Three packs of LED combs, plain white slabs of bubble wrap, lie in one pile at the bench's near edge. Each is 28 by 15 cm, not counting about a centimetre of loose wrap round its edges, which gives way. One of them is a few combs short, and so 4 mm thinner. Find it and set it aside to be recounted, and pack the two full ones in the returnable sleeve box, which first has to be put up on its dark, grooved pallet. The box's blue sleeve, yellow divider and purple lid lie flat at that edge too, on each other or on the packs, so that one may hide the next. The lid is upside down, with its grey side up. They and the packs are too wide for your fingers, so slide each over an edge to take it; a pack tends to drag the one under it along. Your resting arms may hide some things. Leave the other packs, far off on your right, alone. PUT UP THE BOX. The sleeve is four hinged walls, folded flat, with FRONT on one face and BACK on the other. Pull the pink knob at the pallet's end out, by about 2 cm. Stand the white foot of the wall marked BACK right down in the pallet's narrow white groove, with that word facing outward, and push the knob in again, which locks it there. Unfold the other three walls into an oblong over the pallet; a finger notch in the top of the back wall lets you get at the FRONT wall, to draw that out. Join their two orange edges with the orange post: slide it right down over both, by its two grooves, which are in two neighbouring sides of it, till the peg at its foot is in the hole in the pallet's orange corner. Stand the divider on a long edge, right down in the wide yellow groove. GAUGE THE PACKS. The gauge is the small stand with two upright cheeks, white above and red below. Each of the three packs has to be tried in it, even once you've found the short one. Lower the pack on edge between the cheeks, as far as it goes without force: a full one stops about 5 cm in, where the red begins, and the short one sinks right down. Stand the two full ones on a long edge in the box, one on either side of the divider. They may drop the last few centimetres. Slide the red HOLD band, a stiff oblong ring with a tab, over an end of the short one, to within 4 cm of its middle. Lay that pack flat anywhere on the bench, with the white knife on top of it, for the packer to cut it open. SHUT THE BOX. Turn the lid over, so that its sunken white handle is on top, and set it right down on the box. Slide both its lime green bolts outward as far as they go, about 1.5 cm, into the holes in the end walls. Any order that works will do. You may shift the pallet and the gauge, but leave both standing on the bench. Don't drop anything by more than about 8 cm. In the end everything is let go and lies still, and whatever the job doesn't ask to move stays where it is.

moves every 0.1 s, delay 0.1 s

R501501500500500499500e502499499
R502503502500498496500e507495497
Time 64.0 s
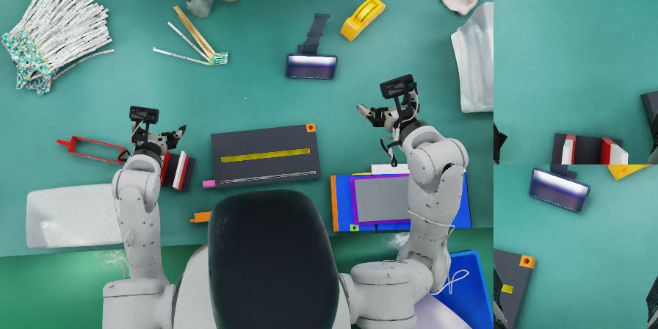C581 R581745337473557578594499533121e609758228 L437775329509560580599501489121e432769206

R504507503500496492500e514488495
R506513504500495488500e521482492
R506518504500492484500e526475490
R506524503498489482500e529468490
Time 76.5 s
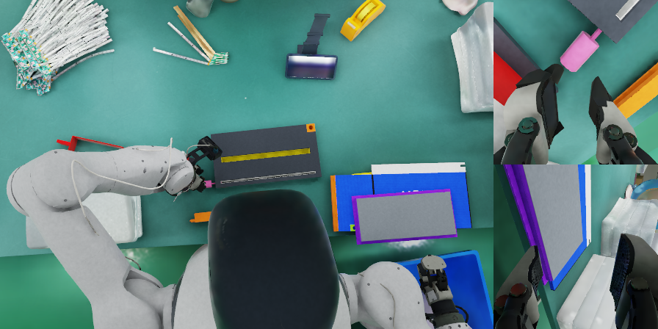C581 R621788232488542590501409542058e596692157 L461803288518598503573488433020e409673271

R499535510511502498500 L503500497500489498500
R498526508508501499500e486549495 L503500498500492498500
R498525510507501499500e481550497 L504500497500493498492
R501528512509503497500 L503500499501490498492
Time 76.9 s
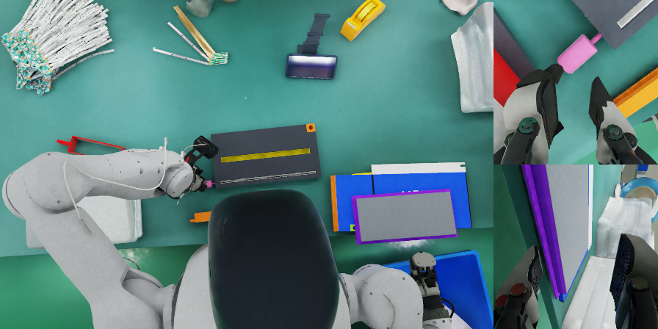C581 R620800234490531594500405532058e591712155 L462803288519598506581487443018e407674270

R499532513510503498500 L504500498500490498495
R498525510507502499500e483545508 L503501498500493498500
R499512506503501500500e480528503 L503501499501489498500
R502501503 L502502498502484498500
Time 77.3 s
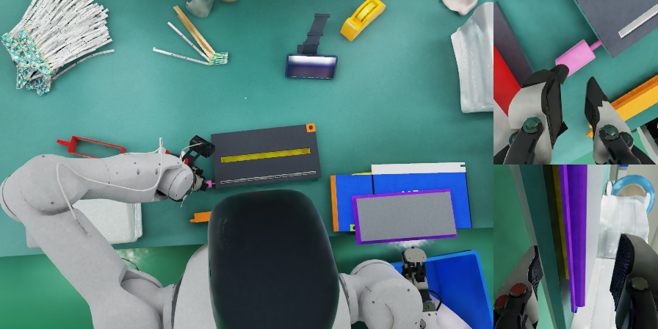C581 R619809238492523597499403523058e586727156 L462803288520597510589486456013e403677269

R502499501 L503502497502483497494
L503503497502483497494
Re485510500 L501504497503482497491
Re482512501 L500504496503482498495
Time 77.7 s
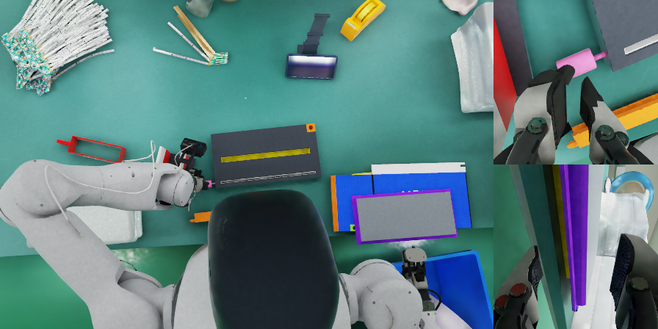C581 R619809238492523597499403523058e584729156 L462804289519596519596486476002e399682267

R502498501 L499504495504483498500
L499503496505483498500
L497504493505483498500e495516499
Re486510502 L496503493506483498500e500513502
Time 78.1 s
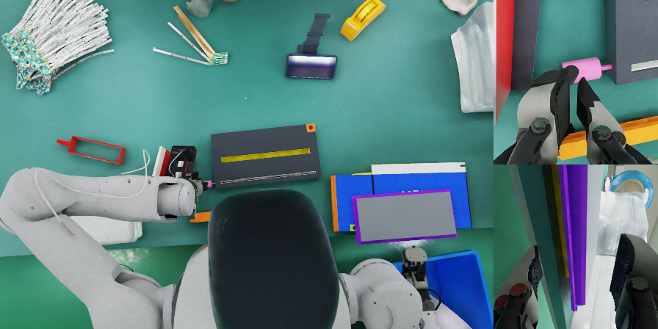C581 R619809238493522597499403522058e580732156 L460805289514593533599484505000e393691264

Re484511502 L492502490506484500500
R502499501 L492502489506486500500
L496501491503491499500e505506504
L497500492502494500500e511496509
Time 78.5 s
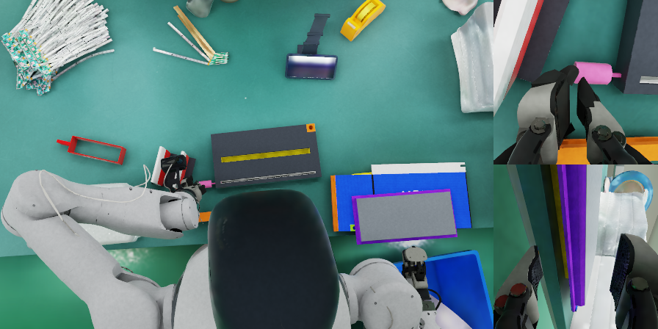C581 R619809238493522597499402522058e577734156 L457806286506590542596483521000e392696264

L496497497504496501500
Re488508502 L497498495502496500500
Re488509502 L496500494502496500500e510496508
L497499495502495500500e514494511
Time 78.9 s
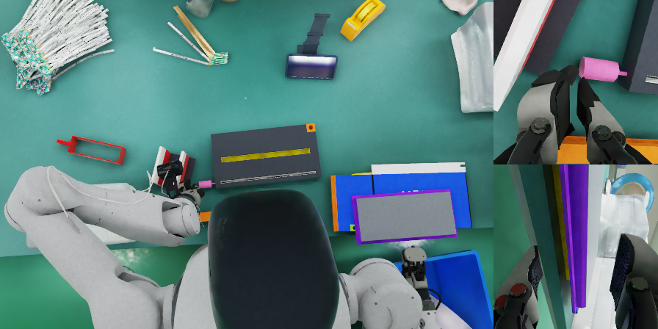C581 R619809238493522597499403522058e575735156 L455805284503588547594482529000e395696266

L496498496502496501500
L497498497502497500500
L499500497e508497506
L500501498e509495506
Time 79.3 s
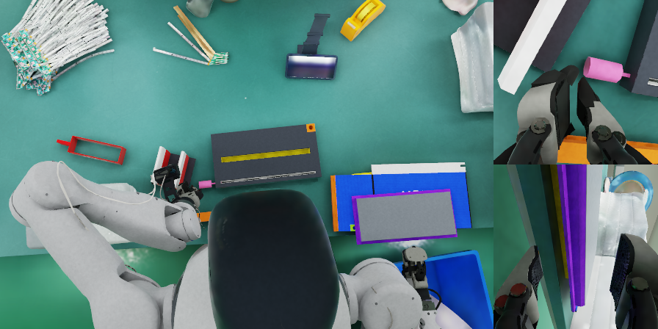C581 R619809238493522597499403522058e574736157 L454805283500588548593482533000e398695269

hold
hold
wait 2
R500502508506500500490 L509505504499508500514
R500503516513499500490 L519510507498516499507
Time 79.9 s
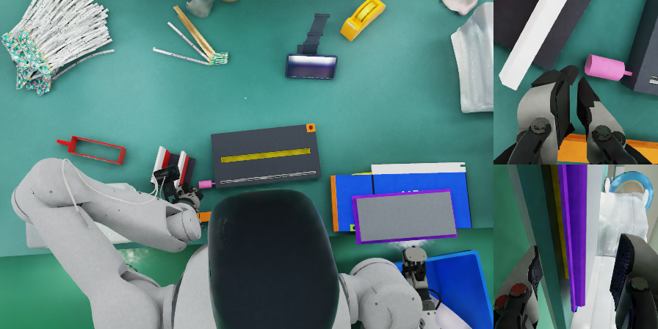C581 R619809239493519598499402519055e575739159 L456805283503588547594482528002e401693271

R501505521515499501485 L520510510498519500508
R502506522515499501490e504536528 L518507509498519501500e529482513
R501504521509499500494e499527521 L517504508499519501508e530479512
R503501521504501499500 L516502508500519501506
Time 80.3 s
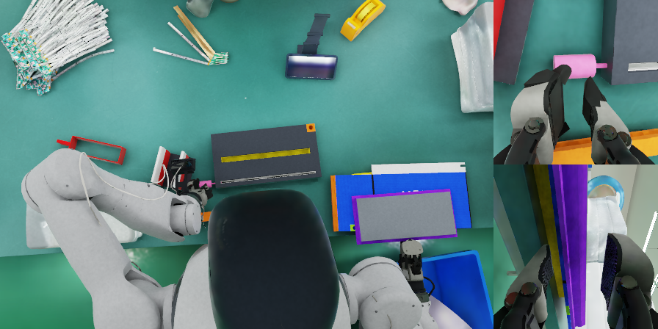C581 R619811247491501600500400501040e576749165 L465809286516589542598482502012e409688275

R501499512501501500460 L514501506499519501509
R500499506501500500460 L513499505499519501506
R499501501500500500474 L511497505499519502508
R499501501500500500481 L510497504499519503506
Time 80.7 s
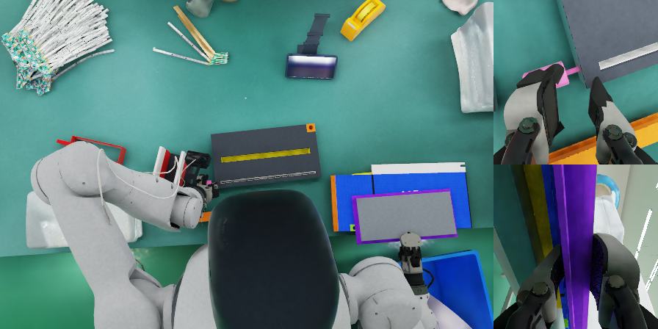C581 R619810250491500600500400500020e575751168 L471809287526591534595482475021e417681277

R500500500500500500481 L507497504500518504509
R500500500500500500481e494504503 L505497502500518504506
Re494505503 L503497501499519504508
L500497502499519505506
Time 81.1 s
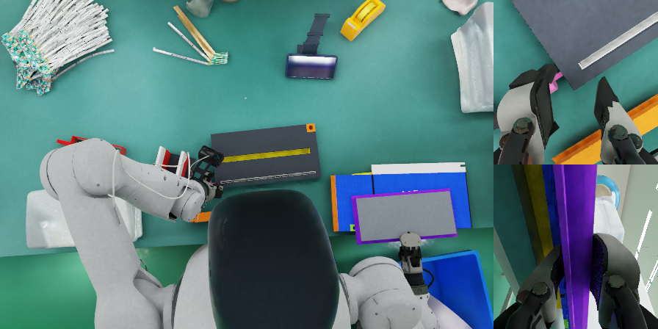C581 R619810250491500600500400500020e575752168 L474807286530592524586485451031e424675278

L497497503500518506508
L496497502500518506506
L494498502500518507506
L493499503500518507500
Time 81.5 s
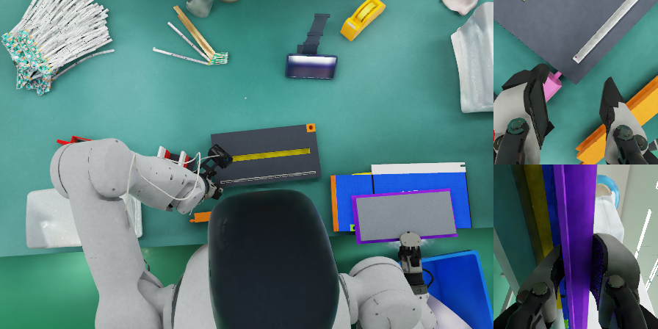C581 R619810250491500600500400500021e574752168 L473807286527595515571491430040e432670277

L492500502499518507500
L490501503500517508500
L489501503500517508500
L488501502500518508500
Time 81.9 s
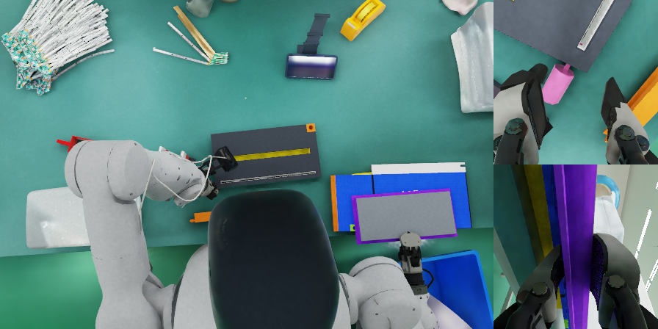C581 R619810250491500600500400500021e574752168 L470807285521598507551495414041e440667277

L487502504500518508500
L488503503500517509500
L488504503500517509500
L489505502499518508500
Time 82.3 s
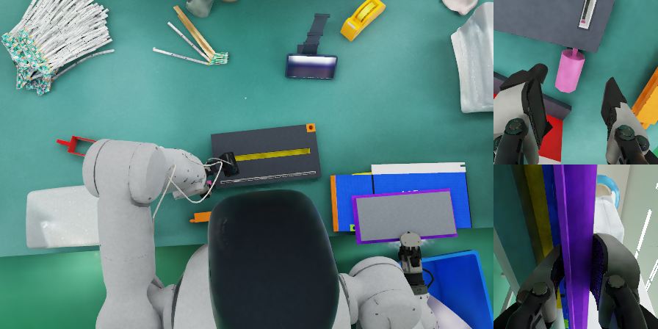C581 R619810250491500600500400500021e574753168 L465808285511599502528499404041e447666276

L490508503499515507500
L492512502500512506500e503511505
Re496503502 L495516499500506503500e495515508
Re496503502 L500516498
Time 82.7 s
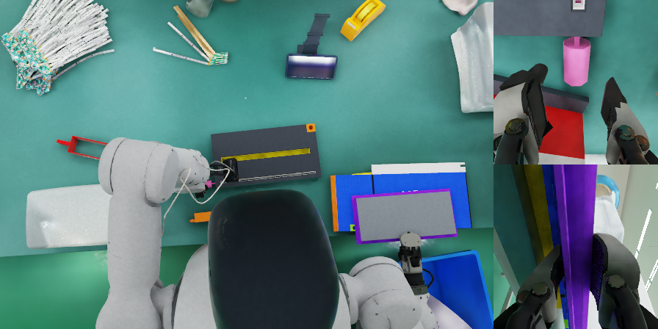C581 R619810250491500600500400500021e574753169 L462812286503600500511500401041e450669277

L500514499
L499511500
L500509500
L500506500499501500466e492507504
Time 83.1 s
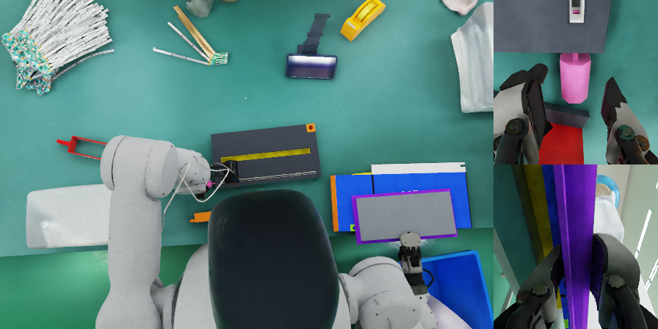C581 R619810250491500600500400500021e573753169 L462817286503600500511500401041e449673279

L499504500500501500466e490505503
L500502500500499500478
L501502499500499500488
L500502499500500500487
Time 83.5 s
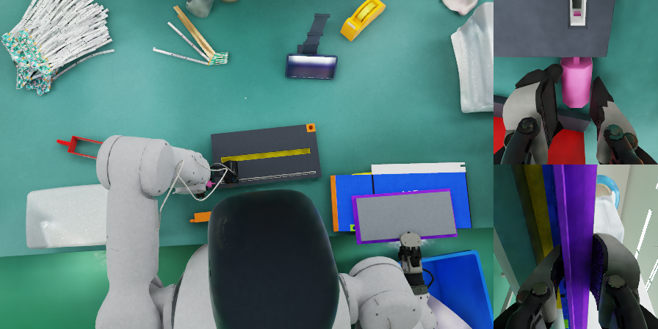C581 R619810250491500600500400500021e573753169 L462817286503600500511500401021e447675280

L500502499500500500488
L498502499
L495502499
L495502499
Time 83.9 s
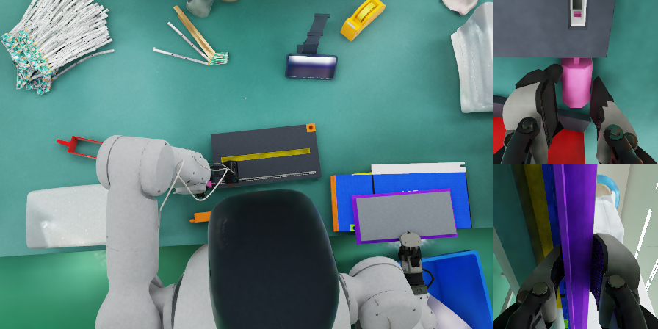C581 R619810250491500600500400500021e573753169 L462817286504600500511500401021e447675280

L493502499
L492502499
L493502499
L495502499
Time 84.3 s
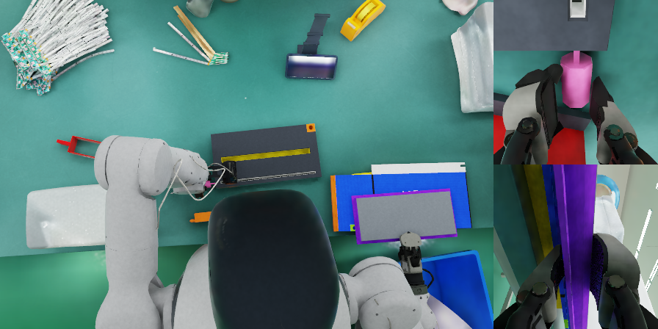C581 R619810250491500600500400500021e573753169 L461817286504600500511500401021e446675280

L496502499
L496502499
L496502499
L496502499
L496502499
L496502499
L496502499
L496502499
L496502499
L496502499
L496502499
L496502499
R503489502500500502490 L497501499500500501520
R505477503499499503490 L498500499500500501520
R505470510498498508490 L498500499499500501516
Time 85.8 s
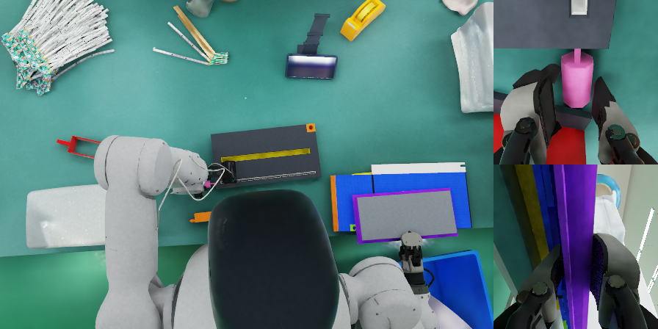C581 R619808251491500600502400501021e573752168 L460817286504600500511500401031e446674280

R503469517497497514490
R500467521497495516490 L499482500500498500500
R499467522496495517490 L498464500500496499500
R499468522496495517490 L500471502501489498495
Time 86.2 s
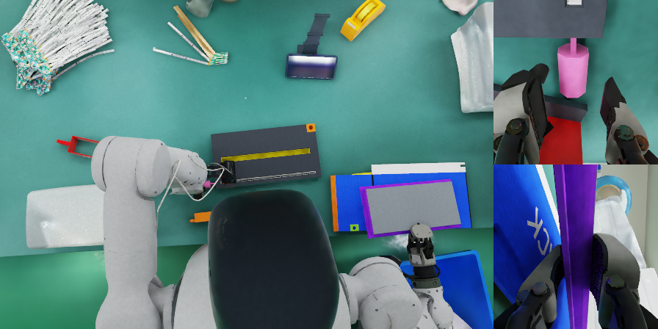C581 R621795259486504599527404508020e576744162 L460811285504600499513499401040e445671278

R499468522496495516490 L501488503501483497495
R500480514498496508490e516486495 L501497499500490498500
R500479514498496509490e517486496 L501498498501489497494
R500476518496496515490 L503498498501484496495
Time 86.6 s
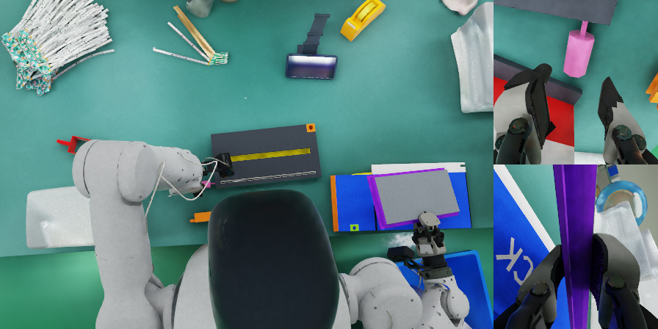C581 R621785265480507598545412515020e581739160 L460808286508600503532500405034e440666276

R499479515498497509490 L502499498500489497500
R499480514498497509490 L502499498500490497495
R500475518496496515490 L502499497501484497495
R500479515498496509490 L502500496500489498500
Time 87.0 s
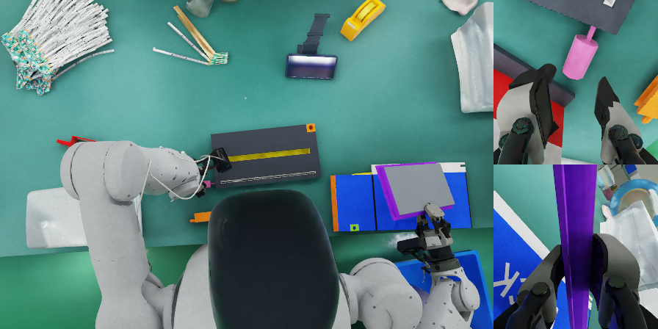C581 R620776272475508596560423522020e586736160 L461807287511599507551500414028e435666276

R499479515498497509490 L503500494500490497494
R500475518497497515490 L503500496502484496495e480505500
R499479514499497508490 L502501495500489497500e484505500
R500482514498497508490 L503501495500489497495
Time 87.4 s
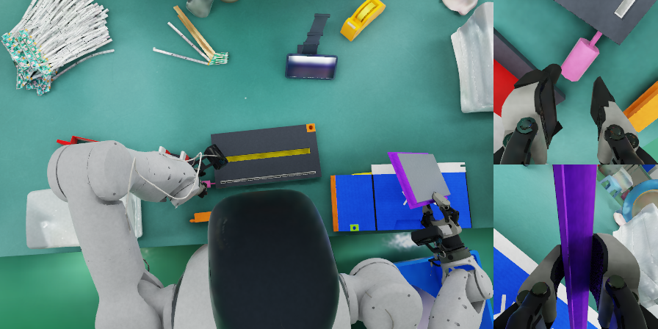C581 R620768277470507595570433527020e592734161 L462807286514599510564499423023e429667276

R500479518496497514490 L502500497502484496495
R498474523497496516490 L503501495501482495492
R497476523497497517490e522494509 L503502495501482496494
R498479523497498517490e523491509 L503502496502481496493
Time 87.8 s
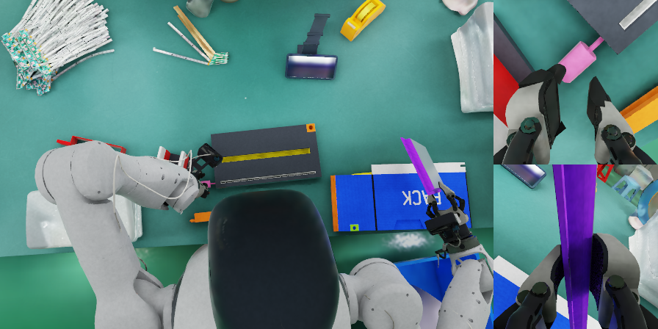C581 R620760285466506594583454533020e598733164 L462807287515597518581499442014e422671275

R496483521496497517490 L503502495502481495495
R496486521496497517490 L502502496502482495495
R496487521496498517490 L501503496502482495500
R496490520496500518490e525480510 L500503496502482495493
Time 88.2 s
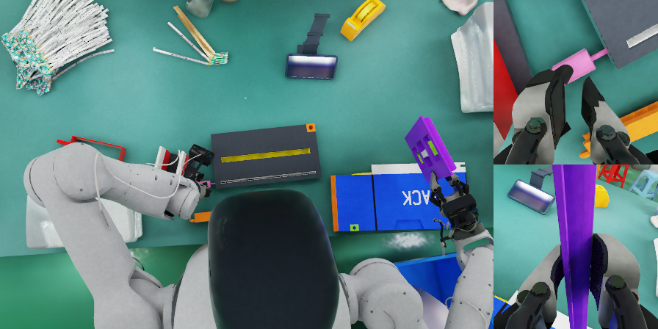C581 R619754293463503593591480537020e605729168 L463807287514595528594496466005e414677275

R494493519495500518490e526475510 L499503496502482496495
R491501518493499518490 L497503497502481496500
R492501519494500517490 L497503496502481495500
R493503519494502518490 L495502495503482496500
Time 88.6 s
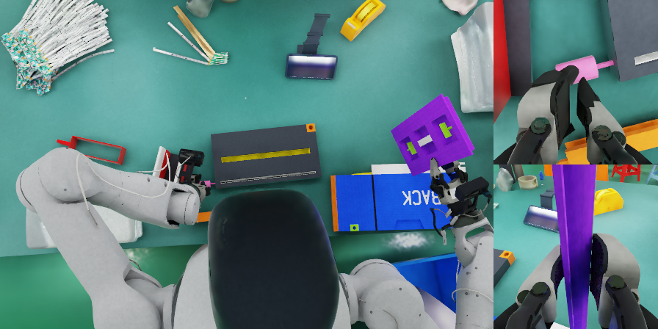C581 R618751301464501593593507536020e613723172 L461808287511593536599491492000e406685273

R492504518494502518490 L493501494503482496500
R491508517494502518490e516489513 L492499493504482496500
R491509517494503517490e515490514 L490497492504482496500e493513497
R489513516494503517490 L489494488504482496500e497508499
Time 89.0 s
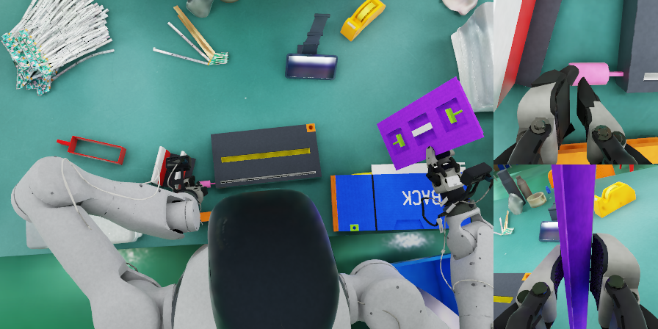C581 R616753307469500595590531530020e618721176 L458807287506590544598486515000e400692270

R489515516494503517490 L487492488504482498500
R490517516493504516490 L493496490501490499500
R489518516494504516490 L500500494e509495505
R487521515494504516490 Le514490509
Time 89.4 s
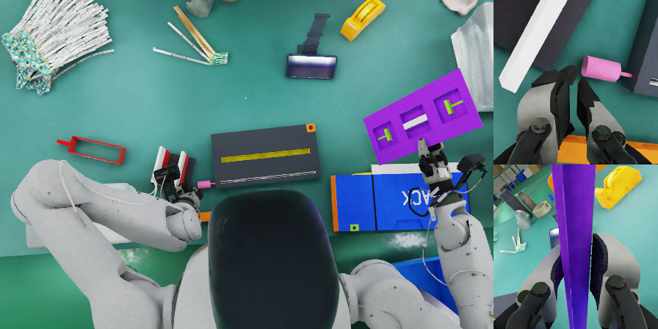C581 R613760314476503597580557518020e622721182 L454805283500587548593482533000e399694270

R488523515493505516490
R489524515493506516490
R488523516494505516490e511503522
R488524516493505517490e511503524 Le513491507
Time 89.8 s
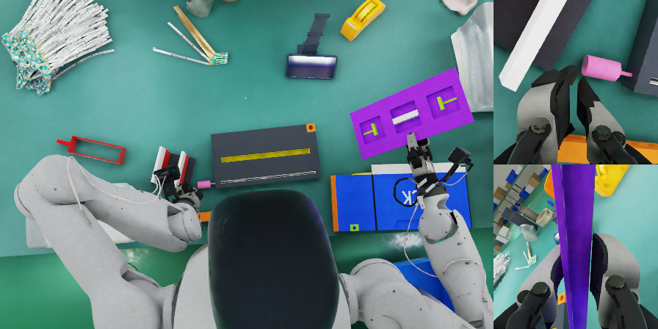C581 R610769319484508598565576505020e625724189 L454805283499587549593483532000e402692272

R488526515492505516490 Le516490508
R488525515493506516490
R489524515493506516490
R489523516493505516490
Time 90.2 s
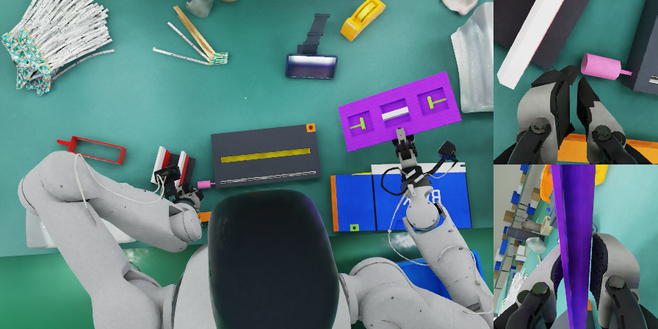C581 R606780325490517598545589489020e627727197 L454805283499587548593483532000e405690273

R490523516494506516490 Le513492506
R490523516494506516490 Le515491507
R490523515493506517490
R490523515493506517490
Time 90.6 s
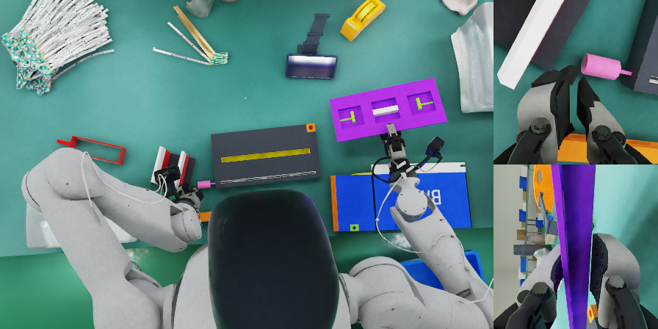C581 R603791330494526596521595475020e626734203 L454805283499587548593483532000e408688275

R490523516494506517490
R492526512496505512490 Le511494504
R495528508498503507490 Le512493505
R497520503499501503490
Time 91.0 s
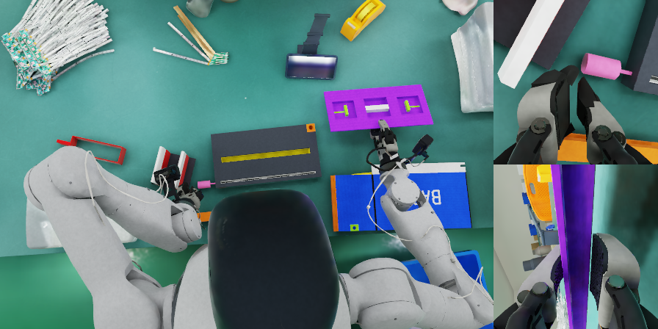C581 R600802335495533594503595468020e621743207 L454805283499587548593483532000e409688275

R499514501
R499514501
R499512500492500500520
R498505500485500500520 Le510495503
